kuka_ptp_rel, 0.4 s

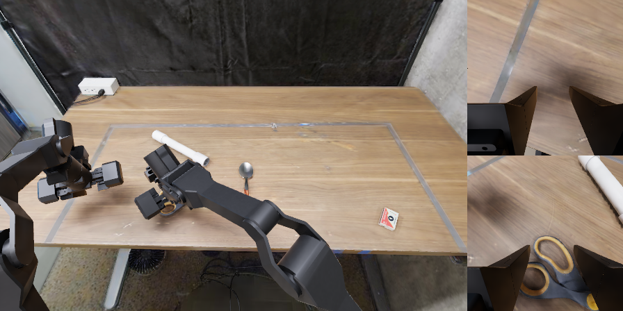R joints 48 146 123 -26 5 5, 443 218 37, 50 43 -75, 65 -76 1, 57. L joints 21 116 87 -42 0 1, 427 416 58, 31 12 -94, 34 -94 0, 43. Camera 23 19 632, 68 2 -73, 2 -100 -2

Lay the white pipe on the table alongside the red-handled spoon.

R: PTP_REL {A1 -11.05, A2 -9.07, A3 -12.87, A4 1.41, A5 0.65, A6 1.73}
R: GRIP(57.7)
L: GRIP(44.1)
